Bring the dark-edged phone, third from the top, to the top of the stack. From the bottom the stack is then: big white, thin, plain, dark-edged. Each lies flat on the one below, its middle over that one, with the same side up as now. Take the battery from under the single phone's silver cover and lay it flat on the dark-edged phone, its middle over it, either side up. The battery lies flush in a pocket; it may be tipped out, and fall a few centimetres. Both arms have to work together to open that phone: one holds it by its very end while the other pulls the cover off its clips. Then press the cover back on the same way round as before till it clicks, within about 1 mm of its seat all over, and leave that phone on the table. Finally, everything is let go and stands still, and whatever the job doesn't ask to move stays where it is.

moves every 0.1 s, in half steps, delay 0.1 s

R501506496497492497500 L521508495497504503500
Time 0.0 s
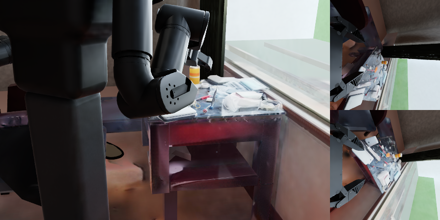C520 R520573532526560576594503466095e486559416 L424573585560528575578499438095e339549469

R503512491494482494500 L540516489495508509500
R507518486491480490500 L556516486495512509500e476520561
R509518486491480490500e580452454 L563516484492514510500e478522573
R507518487491478490500e585444454 L566520481492516512500
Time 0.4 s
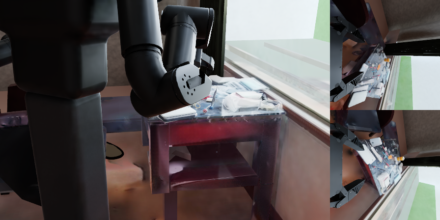C520 R519576531517562576598497480095e495554411 L433578582562537569574501432095e339552476

R514520484491478488500 L568514482495514509500
R507520486491478490500 L566516483495514509500
R506522483490478492500 L566520483492514510500
R507518486491478490500 L563520484492512510500e531532566
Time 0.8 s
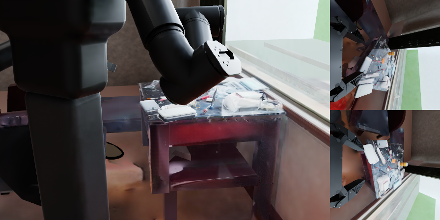C520 R521579528509566575599489497095e509543404 L446582578566546560567502425095e342558488

R508520484491478490500 L565520485494512511500e536528566
R505518485491478490500 L564522482493514513500
R508520484491478490500 L566518483492512510500
R507518486491478490500 L566518483493512508500
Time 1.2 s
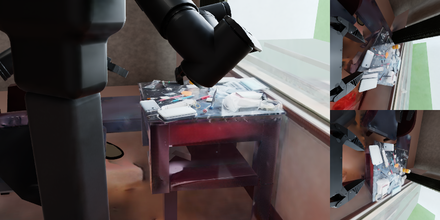C520 R522583526502570572597482514095e519533401 L459587575566555551560503420095e351564499

R507520486491478490500 L566520481492512510500
R507518487491478490500 L564522481492512510500
R508520484491478490500 L565518479493512508500e555510549
R507518486491478490500 L563522478494510511500e555506547
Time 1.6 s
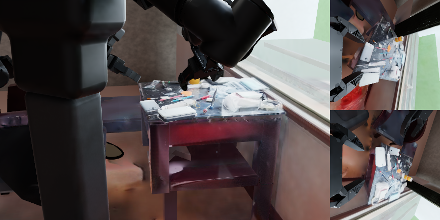C520 R523586523496574567592476531095e526523401 L471592570566562542553502415095e363567508

R507520486490478492500e535454510 L562520482494510511500
R507516487491478490500 L564520476492512510500
R510518484491478490500 L561522477492510510500
R505518485492478493500 L564524476493510508500
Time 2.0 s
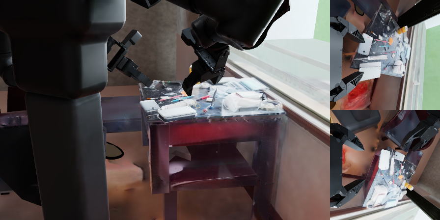C520 R524589521490579561584473548095e532515403 L483597566563570534546502411095e375568516

R509518486491478490500 L562524475495510509500e553492536
R507518486491478490500 L558526474495508509500e550490537
R507516487493480491500 L554526479495508509500
R505512491495488496500 L535516485496506505500
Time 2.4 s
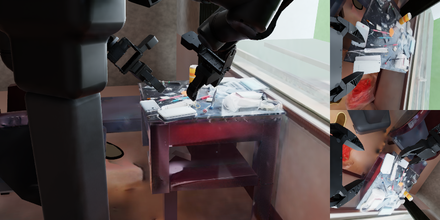C520 R526593518487583555573471562095e536510406 L495603561560575528541501409095e385567521

R503508492495490496500 L526514486
R505508493496490494500 L525520483499502504500
R502508494497490497500 L526520480e513492524
R502508494497490497500 L522514487e506490532
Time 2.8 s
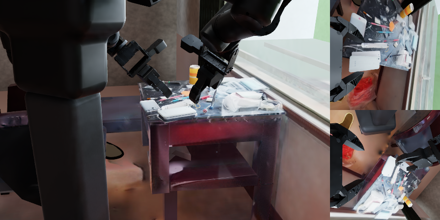C520 R526594517485584551568471567095e538508407 L501605557560576525539499408095e390566522

R503504497497496497500 L506512500
L508508494
L509510493
L510510491e500494523
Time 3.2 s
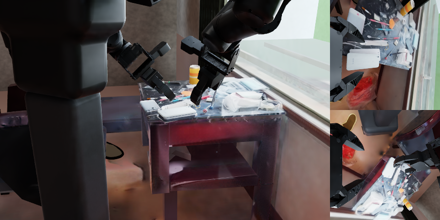C520 R526595516485585550566471569095e539507408 L502608557559576526540500408095e390564526

L509508493e498492529
L504510501
L508510494
L506508494
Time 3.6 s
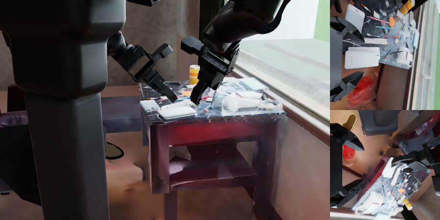C520 R526595516485585550566471569095e539507408 L504610555559576526540500408095e390564529

L504502495e500494517
L503500497e498494518
L499502504
hold
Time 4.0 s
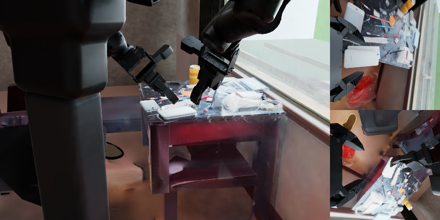C520 R526595516485585550566471569095e539507408 L505610555559576526539500408095e390563530

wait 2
L508514501499502502500
L517526500
L524532498
L525534494e513490517
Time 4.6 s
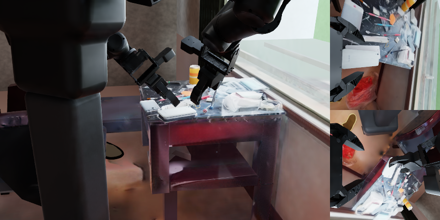C520 R526595516485585550566471569095e539507408 L507614555559577525539500408095e392562532

L516532497e505490521
L505530504
L500520500
L499512497
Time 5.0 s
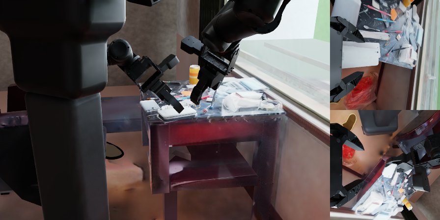C520 R526595516485585550566471569095e539507408 L510620554559577525539500408095e393561534

L500504500e497494514
Le497494514
L501500504500502500463
L501500498500502500463
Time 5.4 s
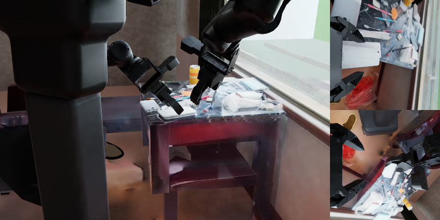C520 R526595516485585550566471569095e539507408 L510620554559577524538500408091e393560535

L500500500500500500468
L500500500500500500483
L501500498500500500488
L501500498500500500488
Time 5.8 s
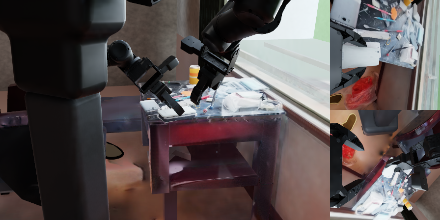C520 R526595516485585550566471569095e539507408 L510620555559577525538500408071e393560535

L501500498500500500488
L500484500
L500468500
L505456504
L507456505
L508470503e501492515
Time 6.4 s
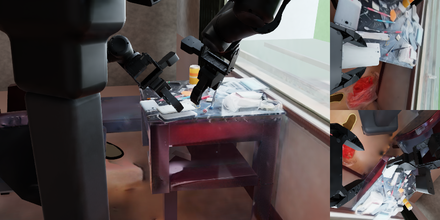C520 R526595516485585550566471569095e539507408 L509614554558577525538501408071e393560536

L506484502e499492515
L502496507
L501498503
L501496503
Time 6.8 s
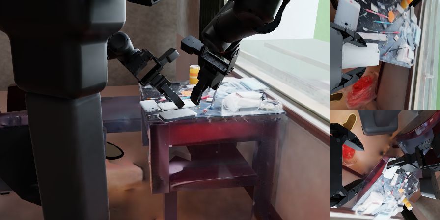C520 R526595516485585550566471569095e539507408 L510613554559577525538500408071e393559538

L503496503
L501496503
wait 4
L495500509
L487500519
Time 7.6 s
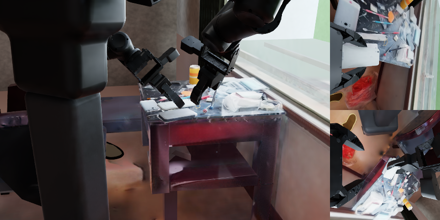C520 R526595516485585550566471569095e539507408 L509613555559577525538500408071e392559538

L475498536
L466498547
L461498556e458484540
L461498556e458482540
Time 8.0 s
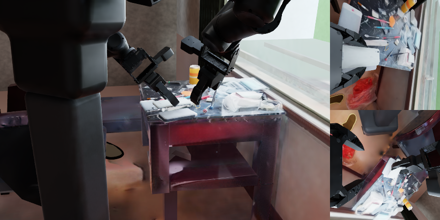C520 R526595516485585550566471569095e539507408 L503613563559577524538500408071e387557543

L461496556
L460498552
L461496554
L461496556
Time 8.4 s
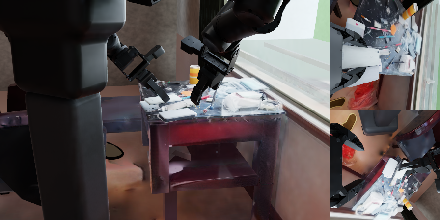C520 R526595516485585550566471569095e539507408 L494613574559577524538500408071e379554549

L461496556
L461498556
L461502556
L461506556
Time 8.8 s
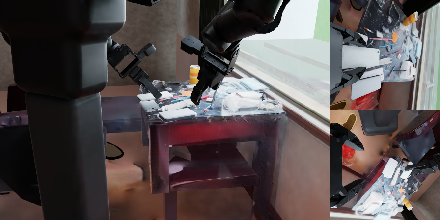C520 R526595516485585550566471569095e539507408 L486613584559577524538500407071e372551553

L470528542
L482548527
L492554506
L494548498
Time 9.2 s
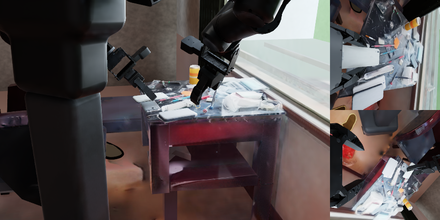C520 R526595516485585550566471569095e539507408 L482620592559576525539501408071e369550554

L500528494
L499516496
L501506498e501508490
L501504496e501508490
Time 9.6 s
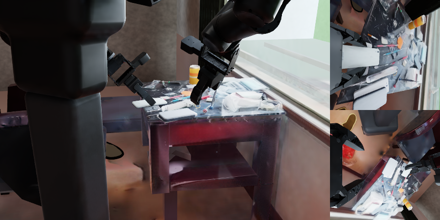C520 R526595516485585550566471569095e539507408 L482623591559577525538501408071e370551553

L502502494498500499517
L501500496498500499517
L501500496498500499514
L501500498500500500506
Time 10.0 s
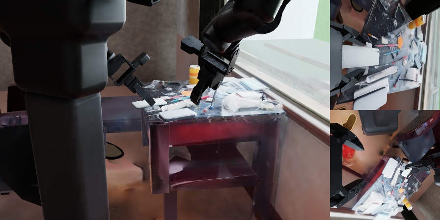C520 R526595516485585550566471569095e539507408 L482623591559577525539500408085e370551552

hold
hold
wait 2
L500478500
L501454498
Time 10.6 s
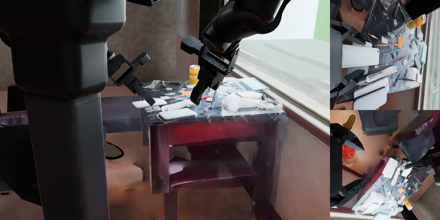C520 R526595516485585550566471569095e539507408 L482622590559577524538500408087e370551552

L513442481
L522444463
L534468442
L533490437
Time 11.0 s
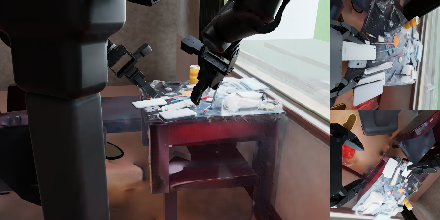C520 R526595516485585550566471569095e539507408 L486612584559576526539501408087e372552551

L531504432
L531504432
L531504430
L531504432
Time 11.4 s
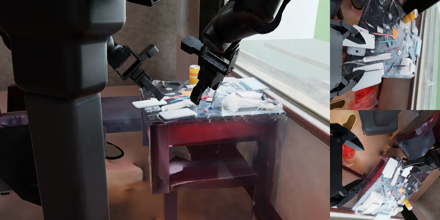C520 R526595516485585550566471569095e539507408 L492612571559576526539501408087e376556546

L530504434
L526504439
L517504457
L514504467
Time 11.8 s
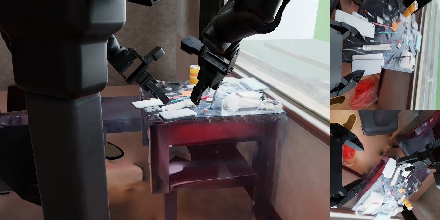C520 R526595516485585550566471569095e539507408 L497613560559576525539500408087e381559541

L513504471
L511504470
L508506477
L506504483
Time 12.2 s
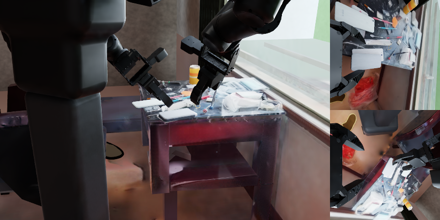C520 R526595516485585550566471569095e539507408 L500613555560576525539500408087e383560538

L504504489
L503504491
L505504487e502496507
L505504485e503496510
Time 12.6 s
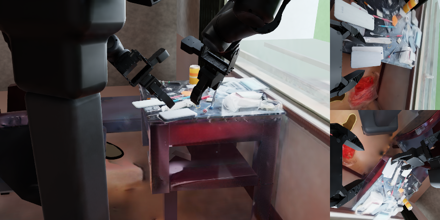C520 R526595516485585550566471569095e539507408 L501613552560576525539499408087e384561538

L503502491
L499504496
L501502496
hold
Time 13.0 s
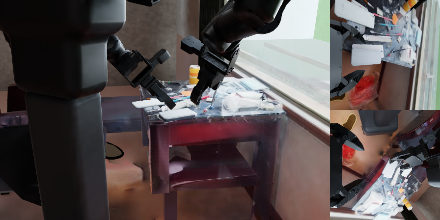C520 R526595516485585550566471569095e539507408 L502613551559576525539500408087e385560538

hold
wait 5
L513508505
L526518511
L533524514
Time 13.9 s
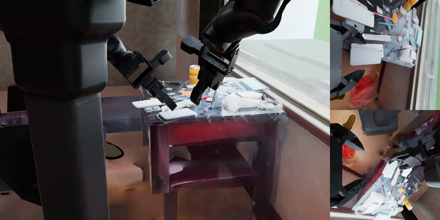C520 R526595516485585550566471569095e539507408 L504615552559577525539500408087e387560538

L533526514
L523526508
L513526507e512490513
R498504499496484494500 L503520503e503490516
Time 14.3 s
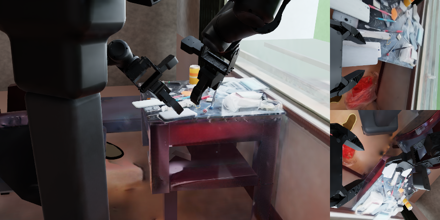C520 R526595516485585550566471569095e540506410 L510620553560576524539499408087e392559539

R496510499491470490500 L498512506
R497514497488468487500 L496506505
R496516494486468486500 L499502504
R493516495488466487500 L499500504500500500470
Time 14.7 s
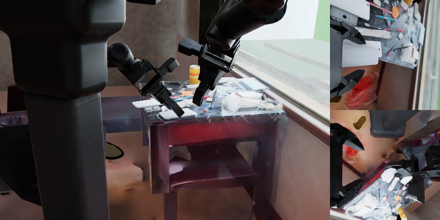C520 R525597516483590539546472584095e545500418 L510622554559577525539500408087e393558540

R497516497488466485500 L499500502500500500470
R496516494486468486500 L499500502500500500475e498490516
R495514496486468486500 L499500502500500500488e498490518
R494516498488466487500 L498500506502500501488
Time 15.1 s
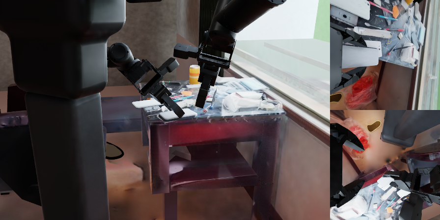C520 R524600516484595527521477595095e550491431 L509622554559577525538500408070e392557542

R494516500488466487500 L500500500500500500488
R495516502486466486500 L500476500
R494514506488466487500 L497450503
R493514508488468485500 L487446529
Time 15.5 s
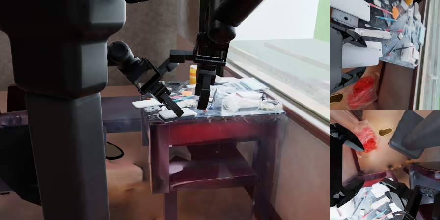C520 R523603517488598515495484599095e552485447 L509618554559577524538500408070e391556544

R493516508488468487500 L471458551
R494510504492480493500 L476480538
R495512509493480491500 L478488537501498498490
R490516516490472488500 L470494542e466482530
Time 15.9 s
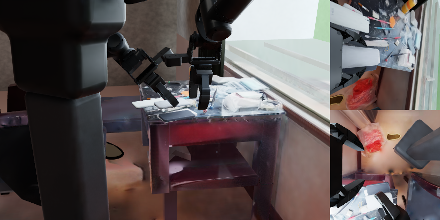C520 R522605518494600506476493597095e551482461 L504613561559577524538500408070e386554548

R480518538491472490500 L456494563500496500490e458478534
R476520549493478491500 L459492560
R475518557496490494500 L461492554501496498490
R475516559 L459492560
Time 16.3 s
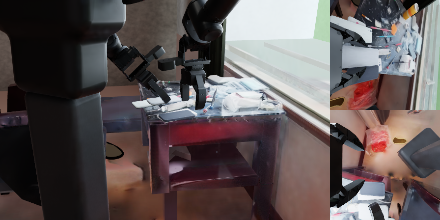C520 R517609527500600500461500592095e547483477 L494613573558577526540500409070e379551553

R477516560500500500494 L461494556
R474516561500500500494 L461492561
R475514559500500500493 L465490557501496498490
R479512554 L469490551
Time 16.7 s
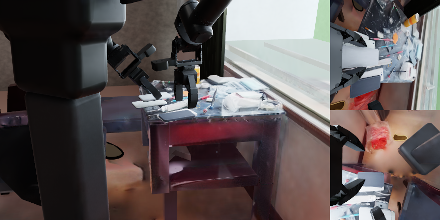C520 R512612539500600500461500592089e542487488 L486613585558577527542500409070e372548556

R485510537 L480494531
R487508529 L490494522
R489508526 L495494515
R489506526 L493496514
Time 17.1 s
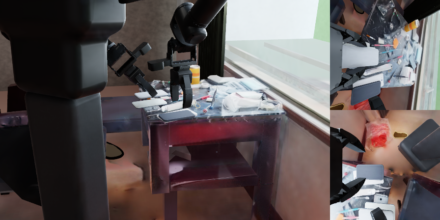C520 R509613546500600500461500592087e539490494 L483612589558577527542500409070e369546557

R491506520 L495496513e498502499
R492504516 L496496511e499502497
R495502507 L499496504
R495502507
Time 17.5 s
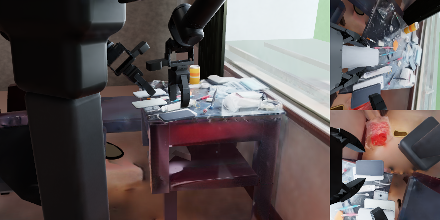C520 R508614550500600501461500592087e537491496 L481612591558577527542500409070e368546557

R495504509 L503496499
R493504513 L503496499
R494504511 L503498499
R495502509
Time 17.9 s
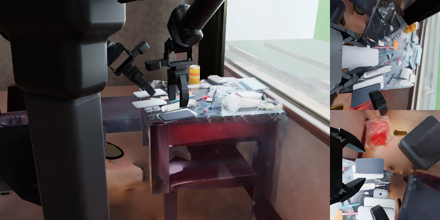C520 R507615552500600500461500592087e536492498 L482612591559576527542500409070e368546557

R497502503
R499500502
hold
hold
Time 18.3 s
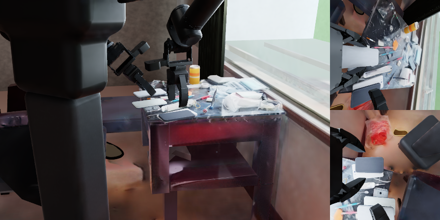C520 R507615553500600500461500592087e535493498 L482612591559576527542500409070e368546557

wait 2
R501516498
R501530498
R501540498
R503542499500502500500
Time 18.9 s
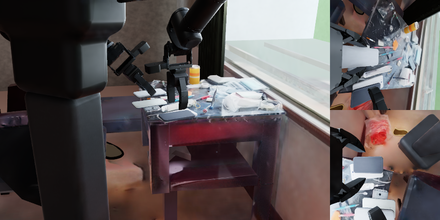C520 R506619553500600500461500592087e534496499 L482612591559576527542500409070e368546557

R503536497
R503530497
R502520501
R503512499
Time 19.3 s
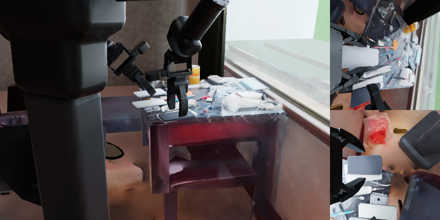C520 R507625552500600500462500593087e533500500 L482612591559576527542500409070e368546557

R502504501
hold
R500502500500500500472
R501502498500500500472
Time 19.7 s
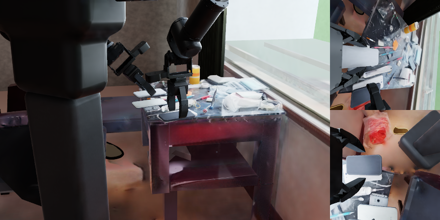C520 R507626553500600500462500593083e533500501 L482612591559576527542500409070e368546557

R501502498500500500477
R501500498500500500489
R501500498500500500489
R501500498500500500489
R503476499
R504452495
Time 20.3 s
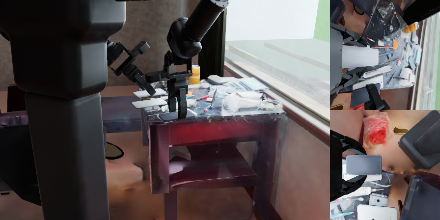C520 R506625551500600500462500593071e534498499 L482612591559576527542500409070e368546557

R514444479
R519448458
R525468441
R525482441
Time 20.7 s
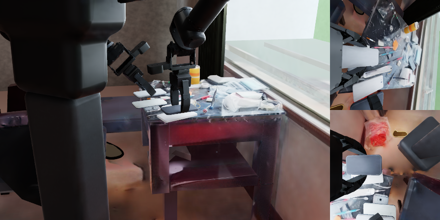C520 R510615544500600500462500593071e539491493 L482612591559576527542500409070e368546557

R526490439
R523490440
R525488441
R526488439
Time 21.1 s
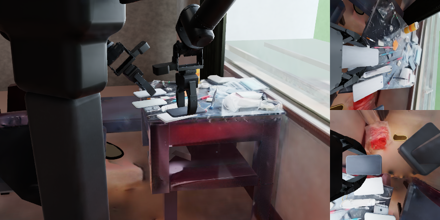C520 R515614531500600500462500593071e545487483 L482612591559576527542500409070e368546557

R525490441
R521492448
R515492465
R513494475
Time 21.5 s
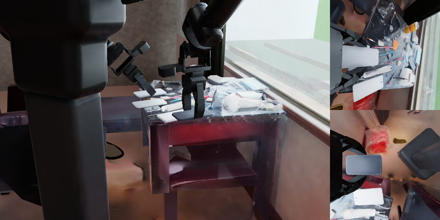C520 R520613520500600500462500593071e548484474 L482612591559576527542500409070e368546557

R513494477
R511494476
R507494481
R507496487
